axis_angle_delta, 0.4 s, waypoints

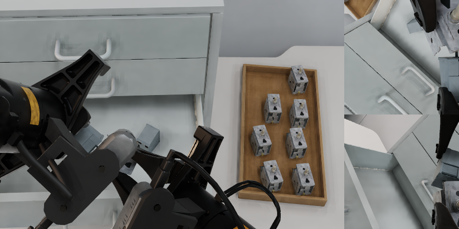R 289 35 289, 73 65 -22, 59 -44 68, 25. L 321 94 314, 52 -21 -83, -51 70 -50, 19. Camera -1 -3 765, 60 -1 -80, -1 -100 1

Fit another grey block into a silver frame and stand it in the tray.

right position: 0.0 0.0 0.0; rotation: 0.25 0.15 -0.96 0.1; gripper: 0.0
left position: 0.1 -0.6 -0.2; rotation: -0.55 -0.24 0.80 1.6; gripper: 0.0
